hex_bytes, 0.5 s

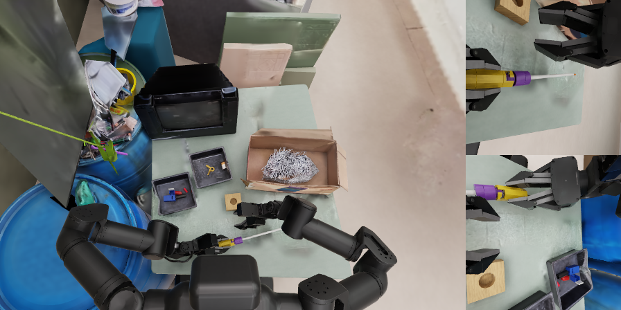R 44 1201 221, -64 76 -4, -6 0 100, 41. L -7 1245 132, 77 62 16, 21 -1 -98, 26. Camera 1314, 2 92 38, 100 -2 0

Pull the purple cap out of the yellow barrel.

6A060A6938148168199B896E6F49836278DF969FFF
